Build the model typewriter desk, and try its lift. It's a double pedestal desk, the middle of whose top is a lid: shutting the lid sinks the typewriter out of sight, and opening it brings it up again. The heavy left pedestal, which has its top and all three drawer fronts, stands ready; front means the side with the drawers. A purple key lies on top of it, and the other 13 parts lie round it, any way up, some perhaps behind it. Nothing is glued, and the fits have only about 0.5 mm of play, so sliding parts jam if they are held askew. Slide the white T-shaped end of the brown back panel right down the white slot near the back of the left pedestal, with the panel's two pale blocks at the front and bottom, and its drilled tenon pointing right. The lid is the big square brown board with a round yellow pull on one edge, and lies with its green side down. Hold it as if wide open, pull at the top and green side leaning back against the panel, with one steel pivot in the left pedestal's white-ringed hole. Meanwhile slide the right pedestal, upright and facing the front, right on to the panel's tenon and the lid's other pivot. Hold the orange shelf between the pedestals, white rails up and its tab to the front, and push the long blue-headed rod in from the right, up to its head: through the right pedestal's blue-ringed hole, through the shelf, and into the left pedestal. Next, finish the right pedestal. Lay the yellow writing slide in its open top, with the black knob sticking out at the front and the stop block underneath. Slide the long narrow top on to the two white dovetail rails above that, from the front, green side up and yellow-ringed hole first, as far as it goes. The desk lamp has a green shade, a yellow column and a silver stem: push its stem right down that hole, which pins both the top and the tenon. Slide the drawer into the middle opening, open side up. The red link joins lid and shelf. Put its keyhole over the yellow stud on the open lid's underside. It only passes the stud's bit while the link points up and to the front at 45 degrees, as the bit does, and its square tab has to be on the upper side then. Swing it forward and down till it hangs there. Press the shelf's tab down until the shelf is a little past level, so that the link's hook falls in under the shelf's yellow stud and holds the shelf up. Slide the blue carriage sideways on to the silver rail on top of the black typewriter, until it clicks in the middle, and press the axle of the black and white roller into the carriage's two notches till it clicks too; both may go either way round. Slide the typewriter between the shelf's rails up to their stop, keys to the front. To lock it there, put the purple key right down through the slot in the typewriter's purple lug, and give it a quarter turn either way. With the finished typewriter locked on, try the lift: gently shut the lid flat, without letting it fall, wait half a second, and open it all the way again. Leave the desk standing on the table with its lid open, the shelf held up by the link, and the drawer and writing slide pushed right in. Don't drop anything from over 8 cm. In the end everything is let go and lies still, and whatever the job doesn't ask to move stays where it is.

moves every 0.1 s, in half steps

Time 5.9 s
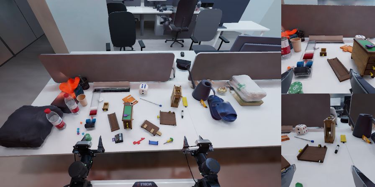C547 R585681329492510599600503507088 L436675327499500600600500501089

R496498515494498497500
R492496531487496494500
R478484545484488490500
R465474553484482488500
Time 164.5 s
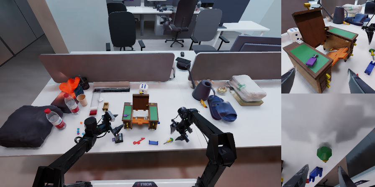C547 R562706339468594486542501409046 L474674354576522561562502421083

R494532499
R492530501
R492526503
R492524503
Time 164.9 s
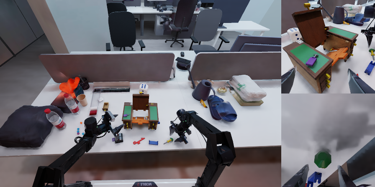C547 R562711338468594486542501409046 L474674354576522561562502421083

R494524501
R494522501
R494520503
R494518503
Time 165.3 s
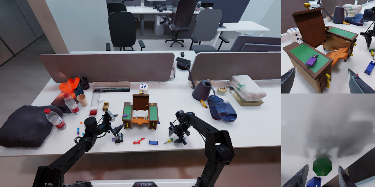C547 R561714338468594486542501409046 L474674354576522561562502421083

R496518501
R496518501
R496512503
R496506503
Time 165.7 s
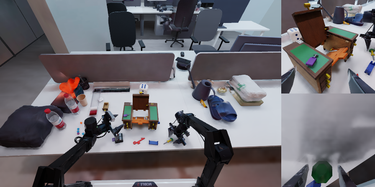C547 R560716338468594486542501409046 L474674354576522561562502421083

R498504502
R498504502
R498504502
R498504502
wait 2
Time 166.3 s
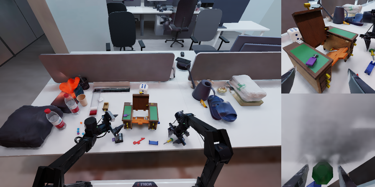C547 R560717338468594486542501409046 L474674354576522561562502421083

hold
hold
R500500500500500500469
R500500500500500500469
R500500500500500500480
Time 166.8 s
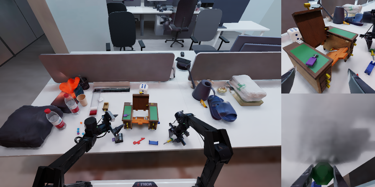C547 R560717338468594486542501409030 L474674354576522561562502421083

R500500500500500500486
R500500500500500500486
R500500500500500500486
R500482500502498502490
R502466500505496503490
R500450500511486509490
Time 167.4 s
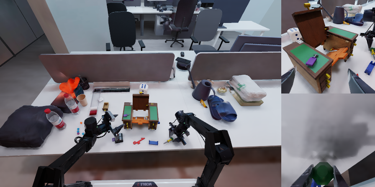C547 R560713338467594487543503410030 L474674354576522561562502421083

R500444502516478512490
R497440505522472513490
R495438509524468515490
R491436511526466515490
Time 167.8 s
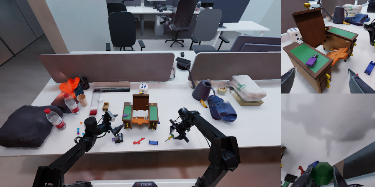C547 R560703339461592493557518419030 L474674354576522561562502421083

R492438513526466515490
R488440516528466512490
R489442520528466512490
R487444522528466512490
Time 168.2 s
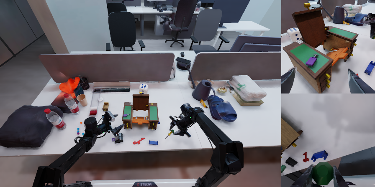C547 R558694343456590499568533434030 L474674354576522561562502421083

R485444524528466512490
R483446525530466510490
R481448527530466510490
R480452529529466508490
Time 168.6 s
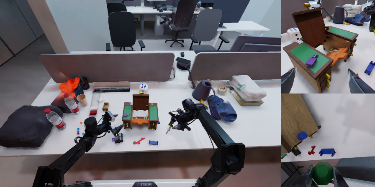C547 R555684349449586506577548459030 L474674354576522561562502421083

R478454531530466510490
R478458531529466508490
R478458531531466508490
R476460534531466508490
